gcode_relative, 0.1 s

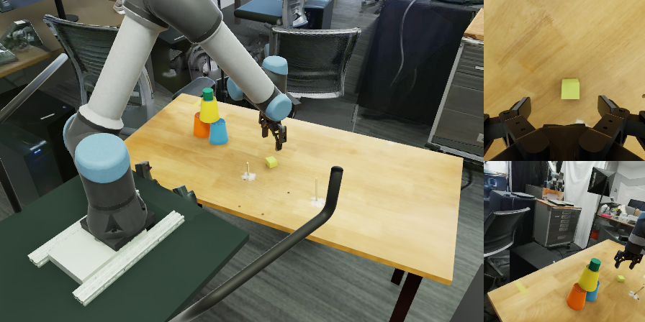R 582 -102 93, 0 0 -100, -45 -89 0, 85. Camera -427 -711 909, 64 47 -61, 59 -81 0

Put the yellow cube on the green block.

G91 G1 X0.0 Y0.5 Z0.1 A0.1 B0.0 C0.2 S84.8
